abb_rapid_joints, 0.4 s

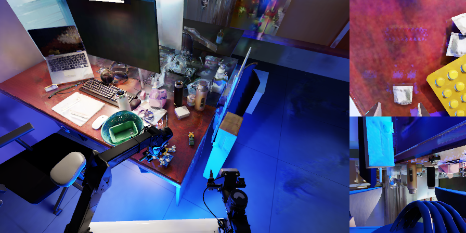R joints -3 3 0 -11 -3 1, 238 -301 88, 96 1 -27, 0 100 4, 88. L joints -42 130 111 -69 -13 -79, 355 22 31, 15 14 -98, 60 -80 -2, 32. Camera -58 -69 839, 65 -3 -76, -3 -100 1
T_ROB_R: MoveAbsJ [-2.6,2.7,0.0,-10.8,-3.1,1.1], vmax, fine, tool0;
T_ROB_R: g_MoveTo 87.8;
T_ROB_L: MoveAbsJ [-42.0,130.4,111.4,-69.2,-12.8,-79.1], vmax, fine, tool0;
T_ROB_L: g_MoveTo 31.7;

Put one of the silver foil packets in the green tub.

T_ROB_L: MoveAbsJ [-41.9,131.4,109.4,-66.2,-12.7,-78.9], vmax, fine, tool0;
T_ROB_L: g_MoveTo 30.7;
